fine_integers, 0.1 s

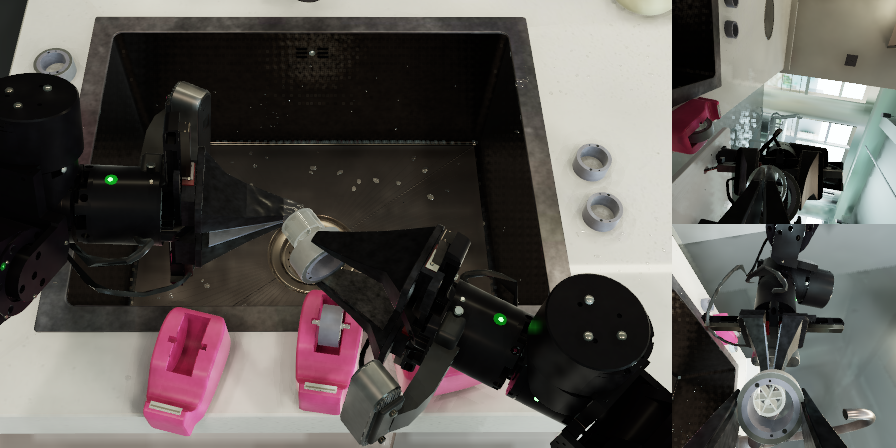R 253 -11 177, 49 87 6, 8 -11 99, 42. L 295 25 172, 1 -99 -13, 11 -12 99, 3. Camera -22 -2 686, 51 -2 -86, -3 -100 1
25254,-1143,17674,6265,18828,20584,4171,29507,2508,17242,16953,1010,-758,314

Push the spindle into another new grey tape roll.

25252,-1145,17681,6264,18826,20586,3098,29315,2580,17530,16949,962,-653,0
